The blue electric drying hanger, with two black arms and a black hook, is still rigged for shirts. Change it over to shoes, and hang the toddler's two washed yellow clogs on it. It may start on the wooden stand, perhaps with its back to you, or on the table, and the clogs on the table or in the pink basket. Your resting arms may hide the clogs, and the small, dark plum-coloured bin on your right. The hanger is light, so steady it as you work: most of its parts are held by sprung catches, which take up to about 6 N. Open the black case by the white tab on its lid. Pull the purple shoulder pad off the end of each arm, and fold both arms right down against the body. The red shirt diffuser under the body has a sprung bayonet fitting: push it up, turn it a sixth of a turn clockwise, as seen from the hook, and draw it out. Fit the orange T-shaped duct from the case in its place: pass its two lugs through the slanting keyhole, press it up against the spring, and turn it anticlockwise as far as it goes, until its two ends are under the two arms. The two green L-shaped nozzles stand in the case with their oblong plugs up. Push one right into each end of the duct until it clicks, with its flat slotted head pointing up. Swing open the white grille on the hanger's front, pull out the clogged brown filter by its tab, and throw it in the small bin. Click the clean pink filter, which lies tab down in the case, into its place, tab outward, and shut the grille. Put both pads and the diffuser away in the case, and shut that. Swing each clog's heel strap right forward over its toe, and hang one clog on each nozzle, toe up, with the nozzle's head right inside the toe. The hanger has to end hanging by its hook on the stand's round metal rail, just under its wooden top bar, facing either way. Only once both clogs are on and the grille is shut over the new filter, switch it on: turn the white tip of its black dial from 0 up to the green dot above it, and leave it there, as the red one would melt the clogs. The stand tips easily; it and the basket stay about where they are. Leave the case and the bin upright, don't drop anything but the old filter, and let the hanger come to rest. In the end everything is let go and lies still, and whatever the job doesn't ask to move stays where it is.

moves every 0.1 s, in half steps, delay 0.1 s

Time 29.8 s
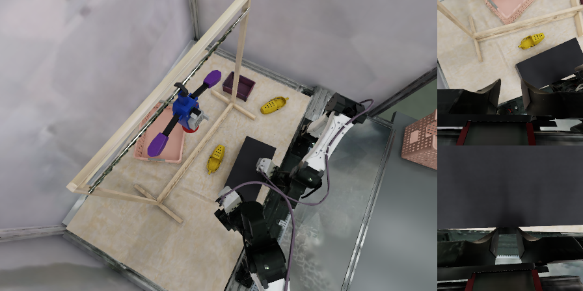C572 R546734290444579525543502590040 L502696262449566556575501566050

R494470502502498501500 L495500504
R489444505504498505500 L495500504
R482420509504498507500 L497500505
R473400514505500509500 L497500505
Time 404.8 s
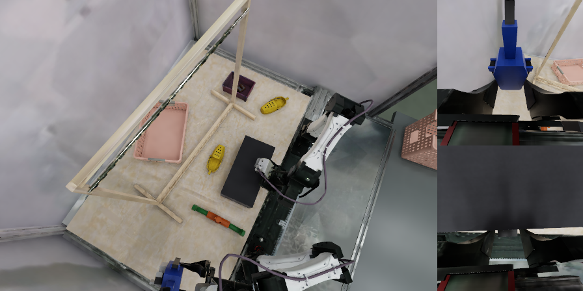C572 R545737291444579525543502590062 L466676211401504517517500599062

R505498503
R505496505
R505486505
R509476502503498495500
R510446499
R510418497499498496500
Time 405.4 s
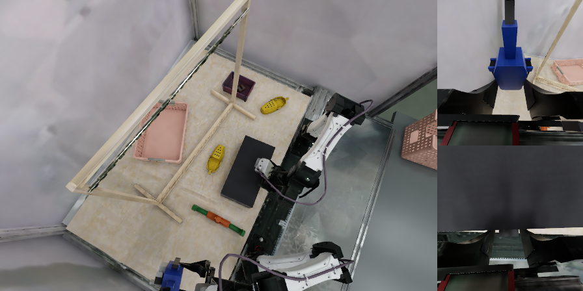C572 R545736290444579524543503590062 L466676211401504517517500599062

R496388493501492502500
R486376495504484505500
R461378471502462508500
R435382443499444511500
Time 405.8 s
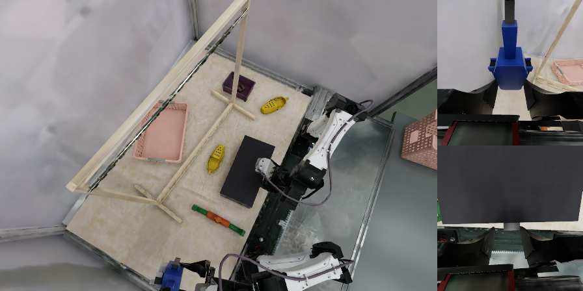C572 R544724288444579523539500592062 L466676211401504517517500599062

R401392409497420513500
R373402383498404515500
R354430366500388516494
R359460369511378511494
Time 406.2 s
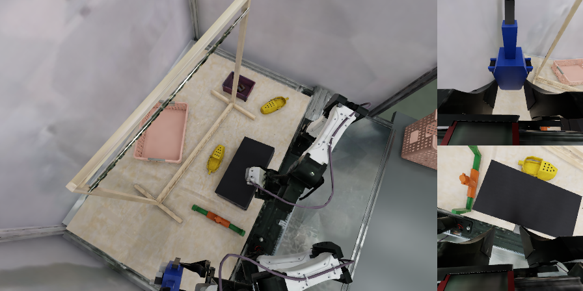C572 R528712274436577500505504600061 L466676211401504517517500599062

R368488374513372511495
R372496373509368510500
R383506381500368515500
R391514389494370514500
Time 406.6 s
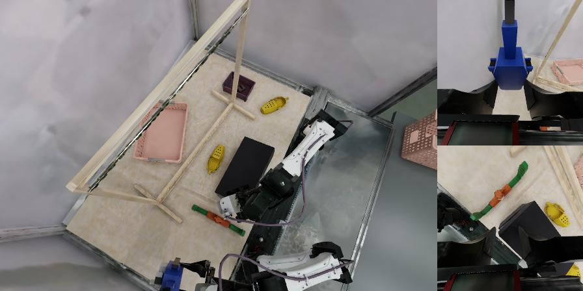C572 R510716261444579476459499591057 L466676211401504517517500599062

R413514408488384516500
R430510419484398517500
R458494437482420517500
R473478447481438515500
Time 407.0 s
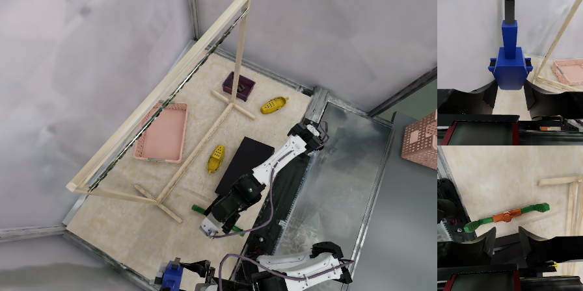C572 R496727250464579450420501560057 L466676211401504517517500599062

R485462459483458515500
R487454468485470514500
R490456478487480512500
R489460484489486511500
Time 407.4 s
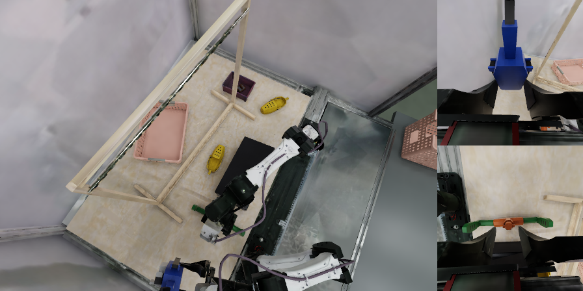C572 R495728247470576443413502548057 L466676211401504517517500599062

R492462486490490509500
R493466489492492508500
R495466491492492508500
R495466491492492508500
R493466489492492508500
R495468491494492508500
R495468491494492508500
R495468491494492508500
R495466491494492508500
R495468491494492508500
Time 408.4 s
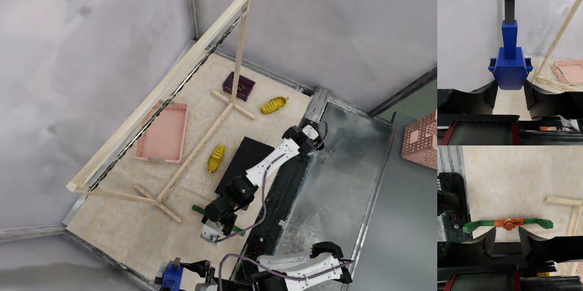C572 R495727247470576442412502548057 L466676211401504517517500599062

R495468491493492506500
R495468491493494506500
R495468491491494506500
R495468491493494506500
R495468491493494506500
R496450493491492506500
R499434496492492508500
R505404505491492506500
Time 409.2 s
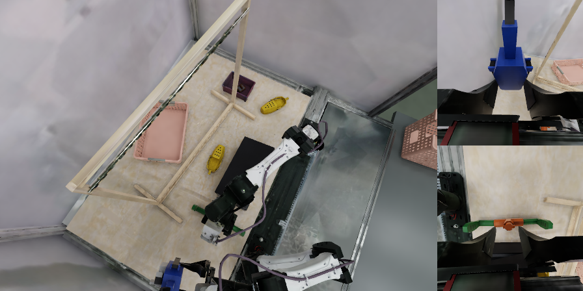C572 R495727247470575441412501547057 L466676211401504517517500599062

R514382513493494506500
R528382528494496502500
R542392538496498499500
R556412555496500501500
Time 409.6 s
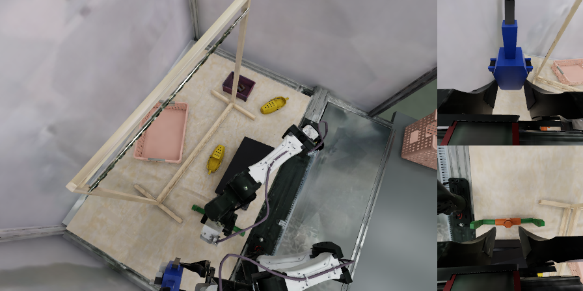C572 R496717248470575441412501547057 L466676211401504517517500599062

R560420562495502505500
R571430570495504505500
R562430566492506510500
R540436547491506513500
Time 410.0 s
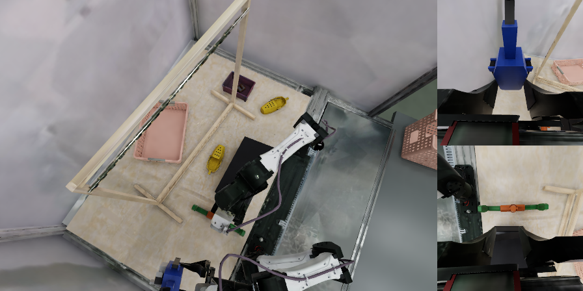C572 R507713258472577443412503547057 L466676211401504517517500599062

R538444550491506513500
R539452552491508511500
R541462553492508508500
R538476548491504511500
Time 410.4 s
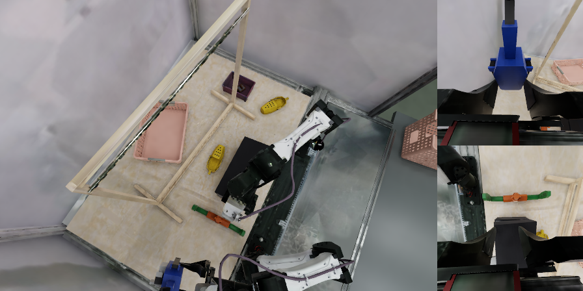C572 R516711267471577444413503550057 L466676211401504517517500599062

R527490538489502513500
R519520530491500511500
R507536519491500511500
R496538509494500510500
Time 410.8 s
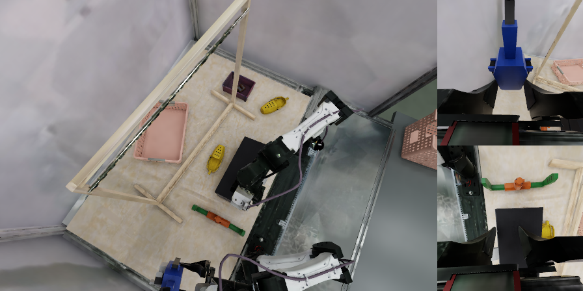C572 R521718273470577444414503551057 L466676211401504517517500599062

R491536506496500509500
R491542511504502505500
R494558516506502500500
R495558520510504497500
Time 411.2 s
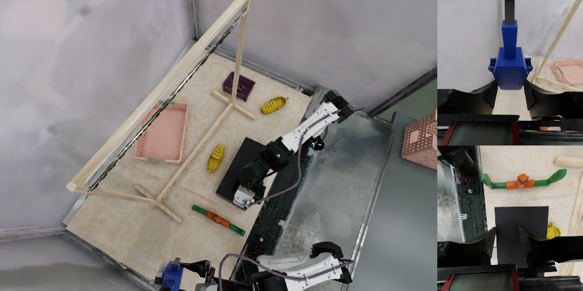C572 R522721272469574440413504550059 L466676211401504517517500599062

R499560525514504496500
R499550525513504494500
R502542529513504494500
R494518516506502500500
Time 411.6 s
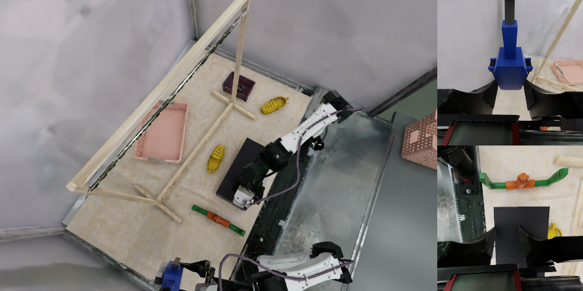C572 R522722272468573440413503550057 L466676211401504517517500599062

R489494505501500504500
R488478503499500504500
R488460501
R488442503
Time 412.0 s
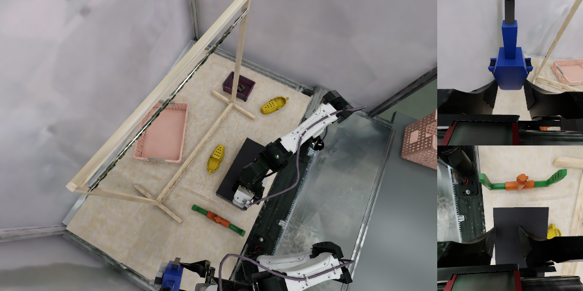C572 R521722272468573440413503550057 L466676211401504517517500599062

R488424501500500506500
R482424486
R477434475502502501500
R461456457504498499500
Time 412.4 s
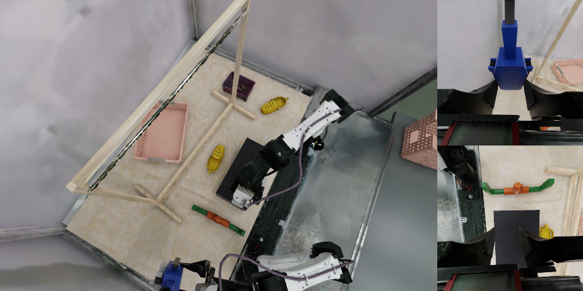C572 R518712271465571440414500551057 L466676211401504517517500599062

R450482445505494496500
R453500442505492495500
R455504442503490495500
R452496438501490498500
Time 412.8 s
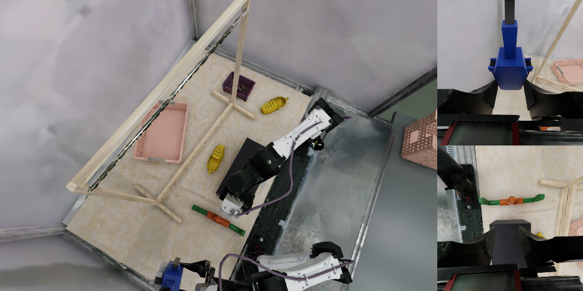C572 R508712262466573441414501550057 L466676211401504517517500599062

R463484448500490500500
R462484446498488501500
R469490448500488500500
R467500447498488501500
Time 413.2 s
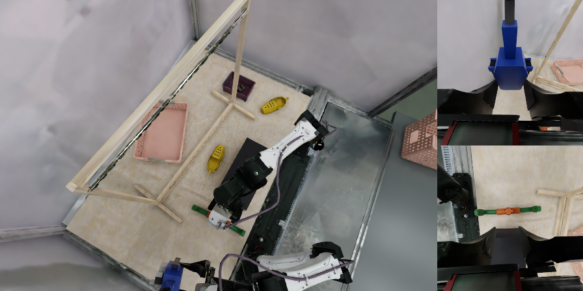C572 R499712255467573440413501550057 L466676211401504517517500599062

R472516450498488501500
R492538465501490498500
R506542476501490496500
R511534480499492498500
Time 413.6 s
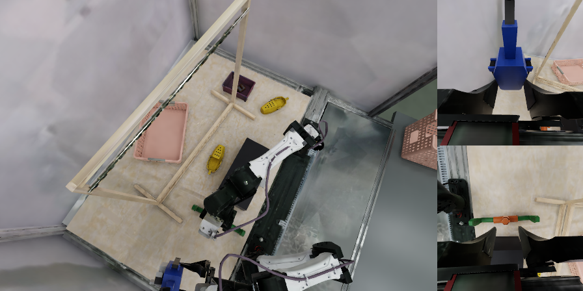C572 R494718250469574441412501548057 L466676211401504517517500599062

R510528483498492499500
R505526482496494501500
R503512481495494504500
R503510481495494504500
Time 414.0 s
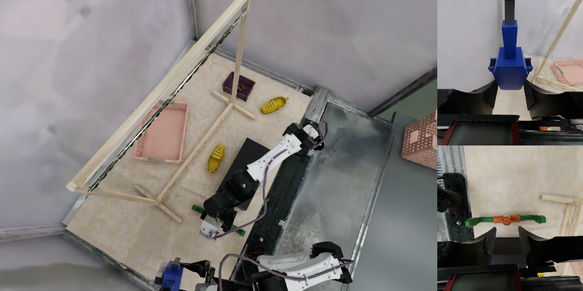C572 R495723250470576442412502548057 L466676211401504517517500599062

R503506481495494504500
R503508481495494504500
R504508482494494502500
R504504482494494502500
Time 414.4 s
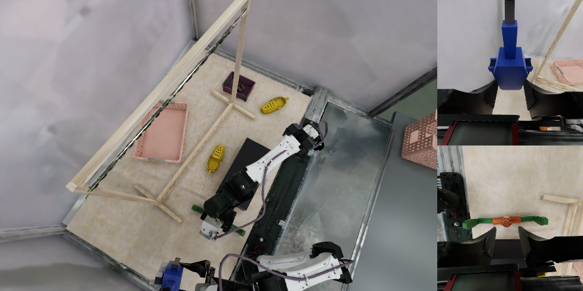C572 R495726249470575442412502548057 L466676211401504517517500599062

R504498482494494502500
R502490485495494504500
R501488489497494503500
R501488489497494503500
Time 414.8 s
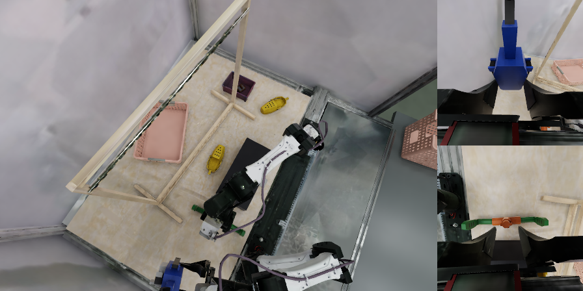C572 R494726249469575441412502548057 L466676211401504517517500599062

R501488489497494503500
R503488489497494503500
R501488489497494503500
R501488489497494503500
R503488489497494503500
R501488489497494503500
R501488489497494503500
R501488489497494503500
R501488489497494503500
R503488489497494503500
R501488489497494503500
R501488489497496503500
R505498488497494503500
R506508486496494501500
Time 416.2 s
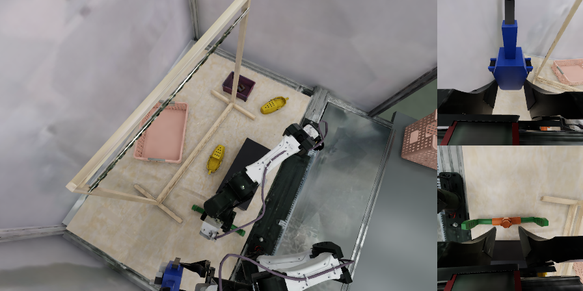C572 R494726249469575441412501547057 L466676211401504517517500599062

R508518485497494503500
R508528485497494503500
R508536490499494502500
R503528489497496505500
